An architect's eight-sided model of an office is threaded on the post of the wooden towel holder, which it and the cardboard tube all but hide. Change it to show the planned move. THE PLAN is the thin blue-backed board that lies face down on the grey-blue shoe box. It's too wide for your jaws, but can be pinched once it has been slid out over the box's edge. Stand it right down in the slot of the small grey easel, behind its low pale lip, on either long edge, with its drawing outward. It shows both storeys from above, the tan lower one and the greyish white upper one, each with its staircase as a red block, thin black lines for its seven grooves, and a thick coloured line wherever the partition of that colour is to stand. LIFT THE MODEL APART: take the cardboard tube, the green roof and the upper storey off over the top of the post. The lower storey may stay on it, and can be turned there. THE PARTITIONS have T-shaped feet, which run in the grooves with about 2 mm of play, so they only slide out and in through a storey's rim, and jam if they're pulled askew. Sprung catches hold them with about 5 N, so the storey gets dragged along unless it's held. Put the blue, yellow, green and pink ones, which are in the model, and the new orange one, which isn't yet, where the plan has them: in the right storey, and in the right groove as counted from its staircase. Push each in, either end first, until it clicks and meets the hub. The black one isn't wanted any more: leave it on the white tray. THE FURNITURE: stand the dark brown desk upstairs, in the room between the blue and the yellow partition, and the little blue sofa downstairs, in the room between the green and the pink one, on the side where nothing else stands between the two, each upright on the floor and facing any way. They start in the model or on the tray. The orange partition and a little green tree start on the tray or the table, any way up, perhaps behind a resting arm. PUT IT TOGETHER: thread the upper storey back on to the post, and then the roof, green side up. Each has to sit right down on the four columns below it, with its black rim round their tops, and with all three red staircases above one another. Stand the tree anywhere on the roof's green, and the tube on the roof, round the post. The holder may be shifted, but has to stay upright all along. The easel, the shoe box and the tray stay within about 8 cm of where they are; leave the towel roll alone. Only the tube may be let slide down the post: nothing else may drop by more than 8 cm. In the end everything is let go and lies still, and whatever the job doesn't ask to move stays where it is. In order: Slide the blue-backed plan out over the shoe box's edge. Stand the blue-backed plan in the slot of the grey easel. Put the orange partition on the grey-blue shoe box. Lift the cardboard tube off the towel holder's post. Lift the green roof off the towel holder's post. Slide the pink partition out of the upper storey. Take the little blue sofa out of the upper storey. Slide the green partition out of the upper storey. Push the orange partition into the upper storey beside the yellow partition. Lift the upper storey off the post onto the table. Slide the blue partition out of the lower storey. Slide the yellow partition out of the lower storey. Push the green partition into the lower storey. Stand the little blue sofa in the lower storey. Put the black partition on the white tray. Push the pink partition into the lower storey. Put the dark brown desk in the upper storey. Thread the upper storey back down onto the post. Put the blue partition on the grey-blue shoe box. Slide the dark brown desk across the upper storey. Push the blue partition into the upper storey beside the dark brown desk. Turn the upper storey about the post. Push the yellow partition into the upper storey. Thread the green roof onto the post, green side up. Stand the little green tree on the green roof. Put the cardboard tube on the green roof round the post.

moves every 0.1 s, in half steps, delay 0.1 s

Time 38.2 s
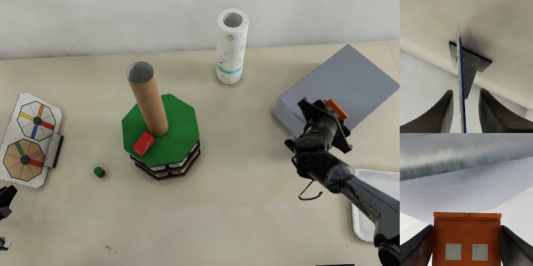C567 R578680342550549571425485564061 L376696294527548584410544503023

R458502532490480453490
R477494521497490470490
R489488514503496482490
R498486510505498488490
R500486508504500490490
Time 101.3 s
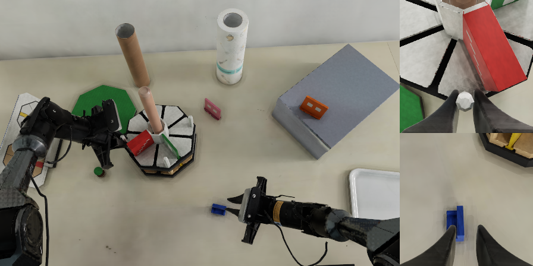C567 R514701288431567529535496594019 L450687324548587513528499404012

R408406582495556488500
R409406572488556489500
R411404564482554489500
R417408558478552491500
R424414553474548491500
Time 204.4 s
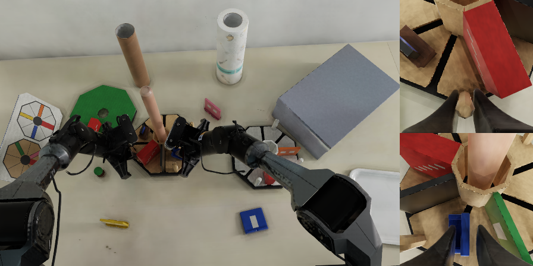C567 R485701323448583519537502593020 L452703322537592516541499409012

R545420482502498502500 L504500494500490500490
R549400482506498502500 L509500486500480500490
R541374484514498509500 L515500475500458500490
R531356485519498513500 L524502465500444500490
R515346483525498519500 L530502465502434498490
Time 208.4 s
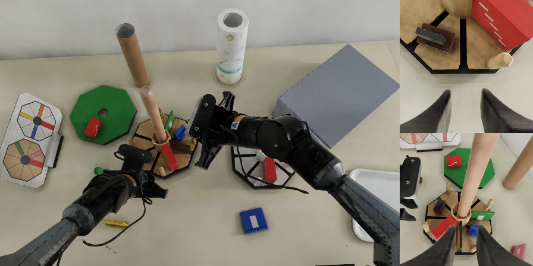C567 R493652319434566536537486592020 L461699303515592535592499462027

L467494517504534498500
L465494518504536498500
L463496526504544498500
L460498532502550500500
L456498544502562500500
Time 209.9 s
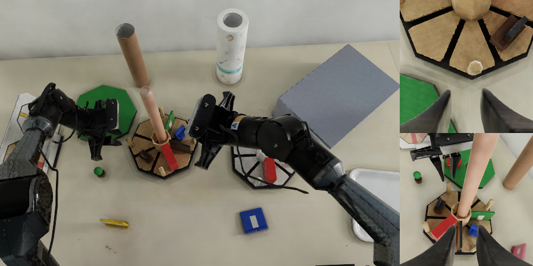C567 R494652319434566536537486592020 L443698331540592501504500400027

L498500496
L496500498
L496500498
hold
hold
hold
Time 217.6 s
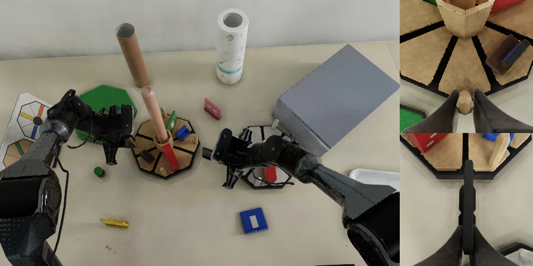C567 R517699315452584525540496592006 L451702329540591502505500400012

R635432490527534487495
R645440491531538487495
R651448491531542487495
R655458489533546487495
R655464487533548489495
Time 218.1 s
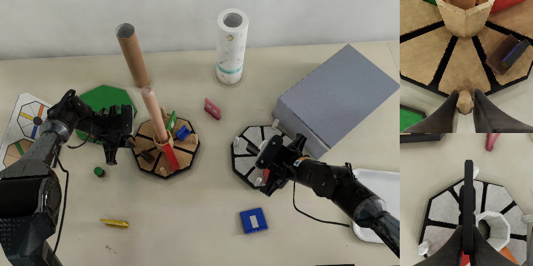C567 R547685312470580553562475574006 L451702329540591502505500400012

R657472487532550491495
R657478485532552491495
R657486483530556493495
R655490479528558495495
R653500475524560499495
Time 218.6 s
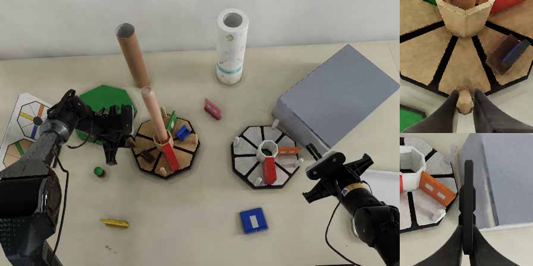C567 R581682307500567574583459537006 L451702329540591502505500400012

R653510471518562503495
R646522469512564509495
R597516478508538510495
R595526474503536518495
R604546463497540530495
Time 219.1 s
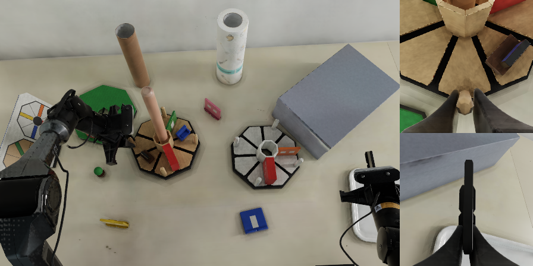C567 R609685300530561573592461495006 L451702329540591502505500400012

R619566447492550540495
R611574437492552548495
R607574437496552550495
R587572444496544546495
R568576451492534542495
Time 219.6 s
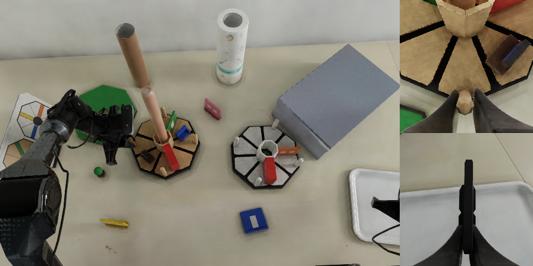C567 R632700286534575557591489460006 L451702329540591502505500400012

R539570472487520531495
R521564487485508521495
R508546496487500511495
R506532498490498506495
R506518502492498502495
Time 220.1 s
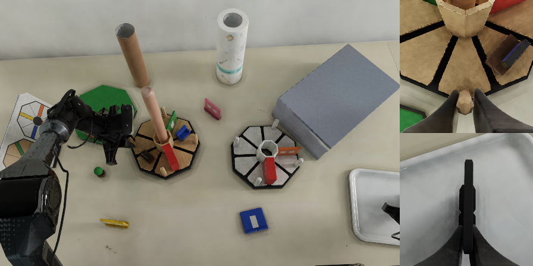C567 R636711281527583548587500451006 L451702329540591502505500400012

R506510502
R504508502
R504508502
R504506502
R504506502
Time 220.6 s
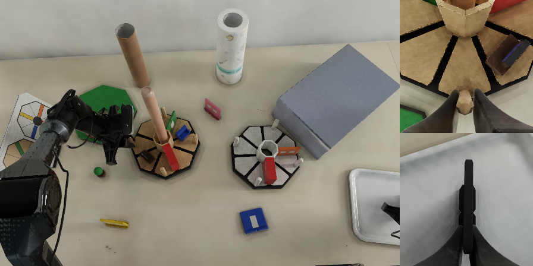C567 R637712282527584547587499451006 L451702329540591502505500400012

R504504502
hold
hold
hold
hold
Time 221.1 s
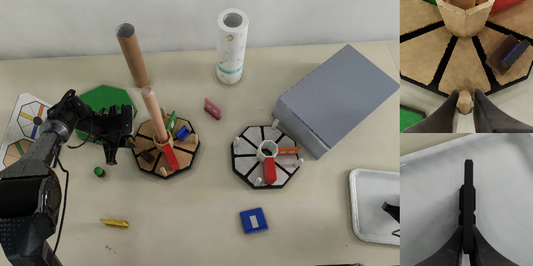C567 R637712282527584546587499452006 L451702329540591502505500400012

R498502498500500500514
R498502498500500500512
R498502498500500500508
hold
hold
hold
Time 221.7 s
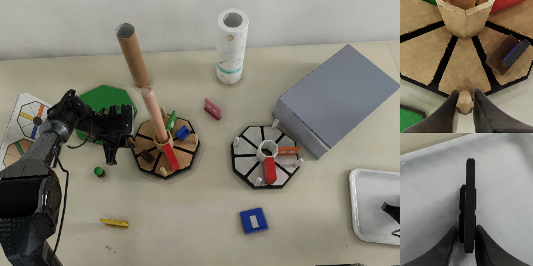C567 R637712282527585546588498452017 L451702329540591502505500400012

R496490494504502500500
R492482490508502496500
R485454477518502491500
R477430469527500483500
R463412480523496469500
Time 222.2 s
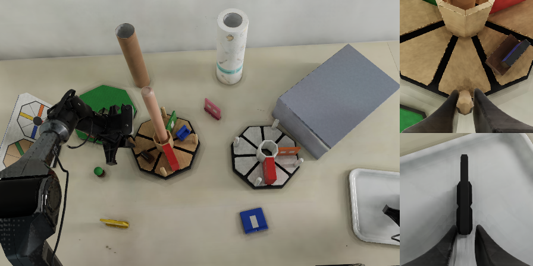C567 R636706278532580551586498449017 L451702329540591502505500400012

R450406496516494459500
R432412535510484456500
R421422566506472458500
R408438590503460470500
R401450598501452480500
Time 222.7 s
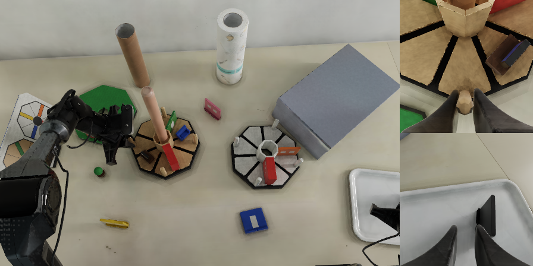C567 R622689287542565563590476465017 L451702329540591502505500400012

R393460603498448490500
R391458607498446494500
R381464605494448498500
R375472598492450500500
R368484590488452499500
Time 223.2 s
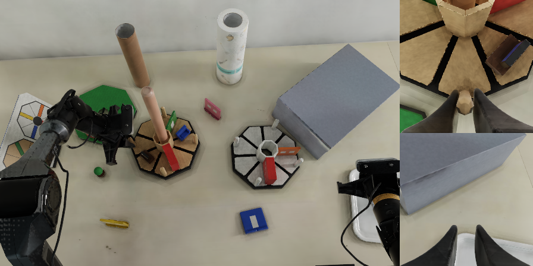C567 R597683308517567573595471505017 L451702329540591502505500400012

R364486584488454501500
R360490578486456503500
R356494574486456503500
R353502567484458505500
R351506563484458505500
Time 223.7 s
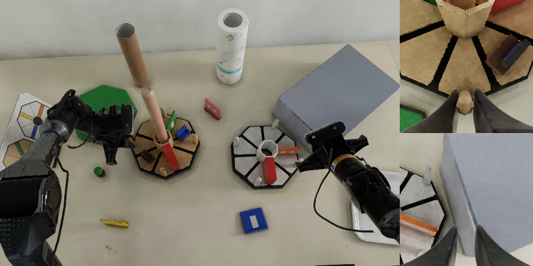C567 R568683325493575566589475538017 L451702329540591502505500400012

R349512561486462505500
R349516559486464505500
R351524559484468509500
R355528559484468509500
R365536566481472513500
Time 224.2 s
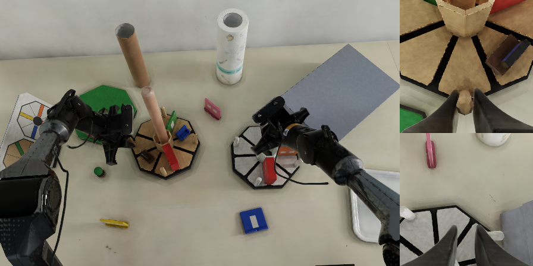C567 R537689338474582551577486562017 L451702329540591502505500400012

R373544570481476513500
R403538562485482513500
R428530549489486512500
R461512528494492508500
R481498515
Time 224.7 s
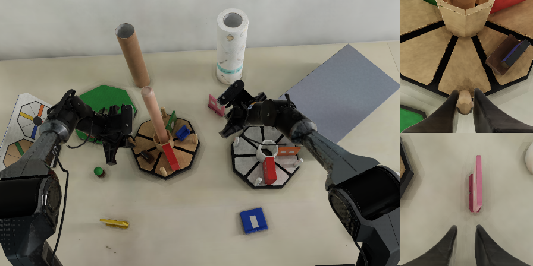C567 R518699349462584538570499572017 L451702329540591502505500400012

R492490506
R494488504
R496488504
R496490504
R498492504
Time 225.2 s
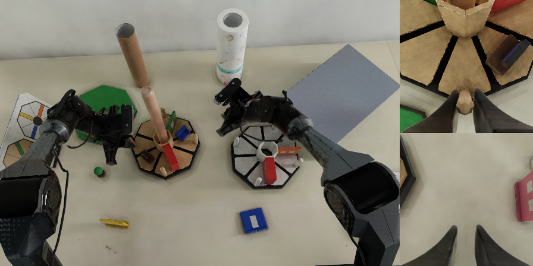C567 R517699350461584537569500572017 L451702329540591502505500400012

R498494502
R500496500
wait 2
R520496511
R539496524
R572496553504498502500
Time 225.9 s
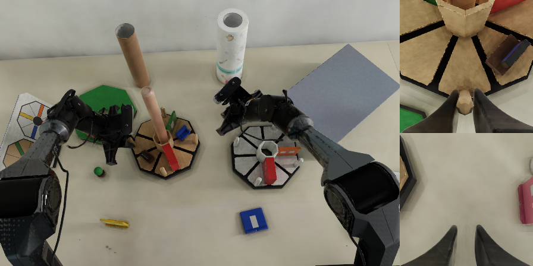C567 R519698351460584537568500573017 L451702329540591502505500400012

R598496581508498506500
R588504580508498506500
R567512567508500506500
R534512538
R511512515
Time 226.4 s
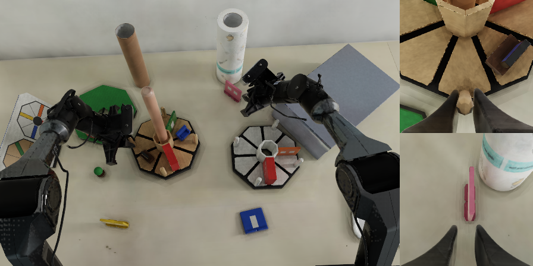C567 R534697365457580542569499572017 L451702329540591502505500400012

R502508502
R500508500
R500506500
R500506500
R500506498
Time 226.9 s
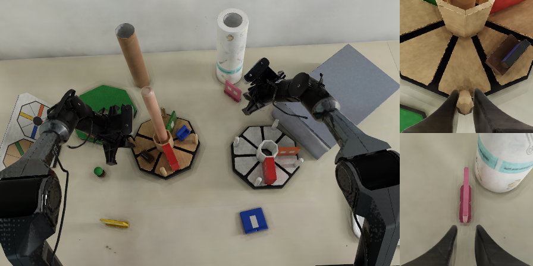C567 R534698366456580542568499573017 L451702329540591502505500400012

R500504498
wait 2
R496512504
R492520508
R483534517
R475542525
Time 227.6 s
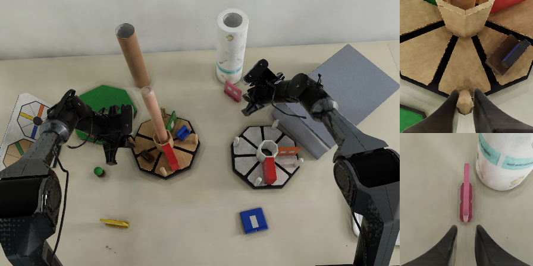C567 R533702366456580540568501573017 L451702329540591502505500400012

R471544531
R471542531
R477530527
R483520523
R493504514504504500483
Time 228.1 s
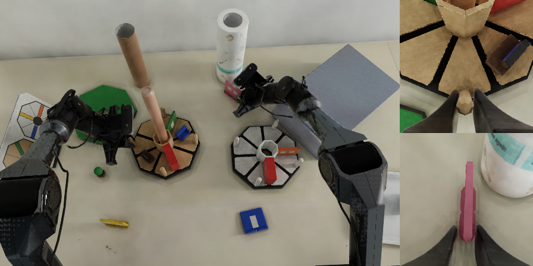C567 R528711370456581539567500574017 L451702329540591502505500400012

R500490508504504500483
R502488506504504500495
R502490504502504500495
R502482506504504500495
R502472506
R502456504
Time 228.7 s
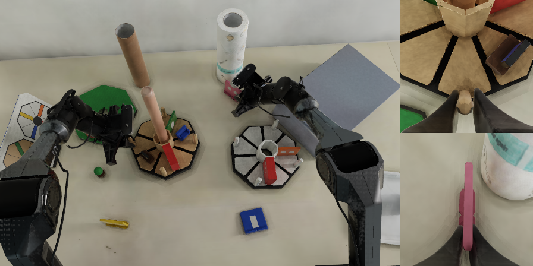C567 R528712371456581540568501573006 L451702329540591502505500400012

R502440504
R502438502
R500444502
R500460504
R502472504
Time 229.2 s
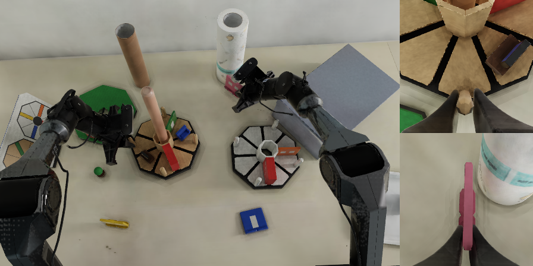C567 R528704371456580540569500573006 L451702329540591502505500400012

R502480504
R500480504
R500480504
R502480504
R500482504
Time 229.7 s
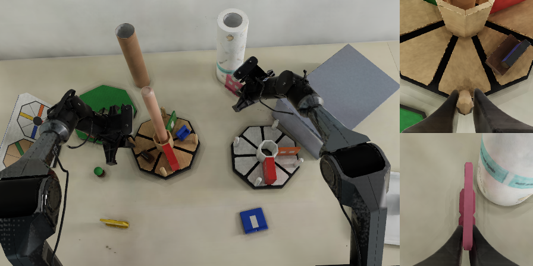C567 R528703371457580541569500573006 L451702329540591502505500400012

R500488502
R500494502
hold
hold
hold
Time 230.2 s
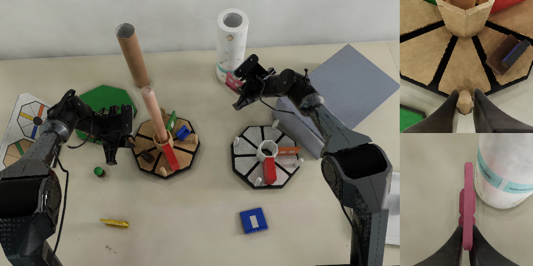C567 R528702371457580542569499573006 L451702329540591502505500400012

R487492487500496500495
R475482475502492500495
R448464448504484502495
R429454423506478502495
R416450404506474502495
R411448398506472502495
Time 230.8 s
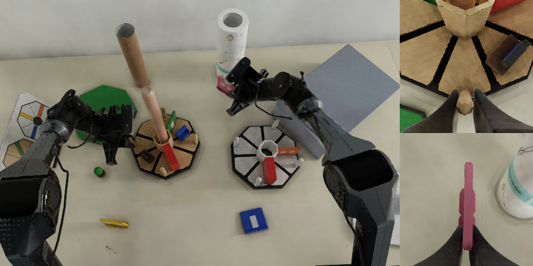C567 R518693361452578539560497580006 L451702329540591502505500400012

R417454392506470502495
R423462386504470502495
R438478377502470500495
R448490371498470498495
R478518373494476494495
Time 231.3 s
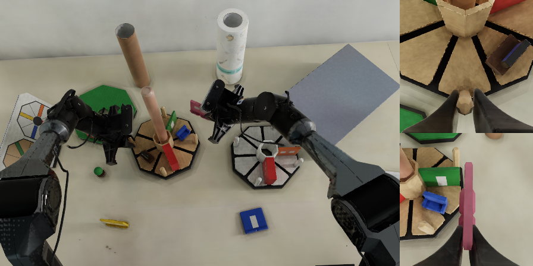C567 R502684336444577529540495592006 L451702329540591502505500400012

R505542380490480490495
R542572406487492485495
R567590431485502483495
R566580463489508485495
R559564483492512490495
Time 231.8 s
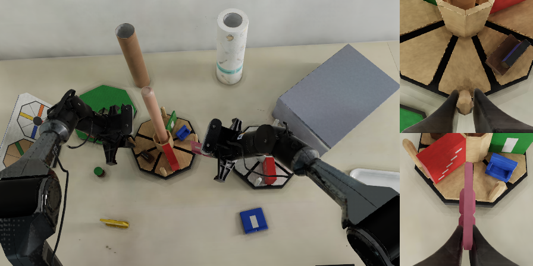C567 R508695316450585517532500595006 L451702329540591502505500400012

R532536499496510496495
R512520507498508498495
R493514512
R481516513
R481516515
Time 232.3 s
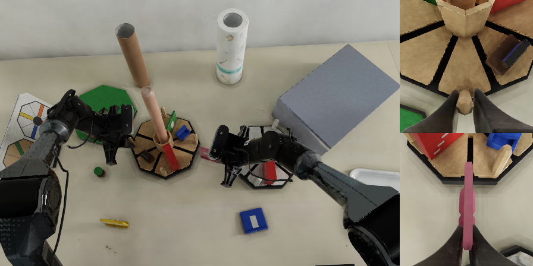C567 R510698316451586518535500594006 L451702329540591502505500400012

R484518509
R492518506
R498516506
R502516504
R502514504
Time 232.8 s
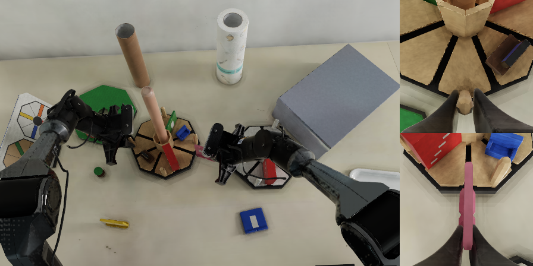C567 R508699317451586518536500593006 L451702329540591502505500400012

R502514504
R504514504
R502512502
R502508502
R502504500
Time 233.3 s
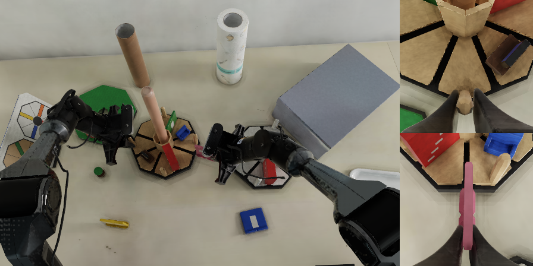C567 R508700318452586518536500593006 L451702329540591502505500400012

hold
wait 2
R498504500500498500509
R496506498
R492512500500498498500
R486514501500498496500
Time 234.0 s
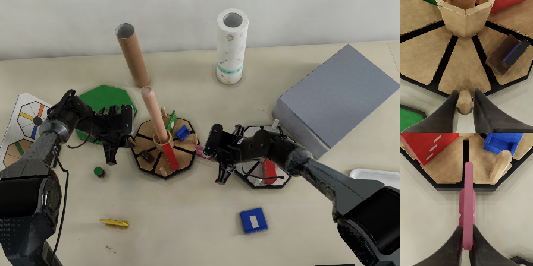C567 R508701318453586518536500593006 L451702329540591502505500400012

R486512501
R488508503
R494504504
R496500504
hold
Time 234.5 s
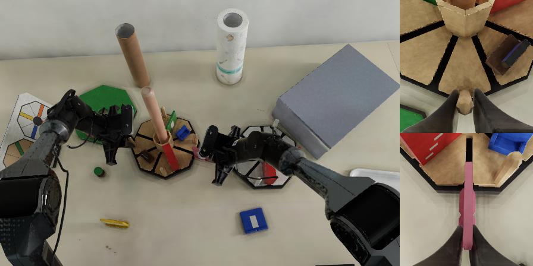C567 R506704318454587517535500594006 L451702329540591502505500400012

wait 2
R496502502
R496502502
R496506502
R496510500
R496512500
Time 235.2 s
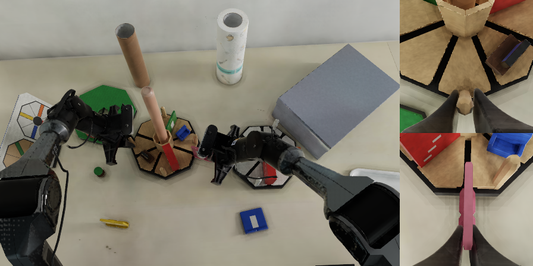C567 R505704318454587518535499594006 L451702329540591502505500400012

R498512500
R494512500
R492510500
R484508501
R476508505
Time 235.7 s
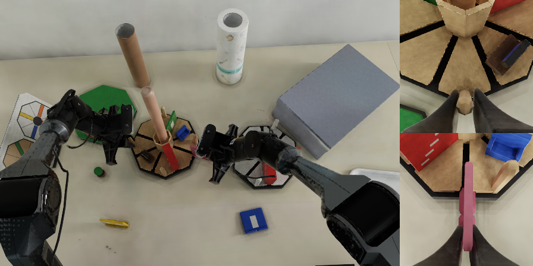C567 R504704319453587518535499594006 L451702329540591502505500400012

R468504509
R463502510
R459502510
R457502510
R457502512
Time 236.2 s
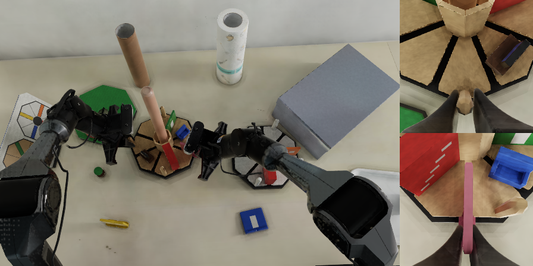C567 R496705322454587518535499594006 L451702329540591502506500400012

R457502514
R465502510
R476502507
R488502501
R492500500 L504502498
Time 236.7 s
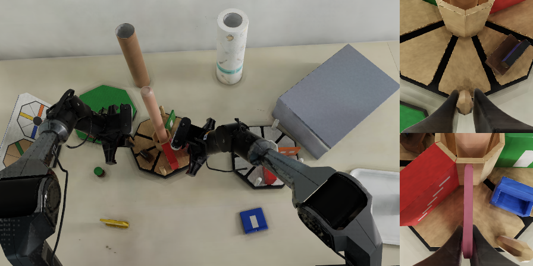C567 R490705324455587518535499594006 L450702330540592503506500400012

R494500498 L504502498
R494500498
R494500498
R494500498
R494500498
R496500498
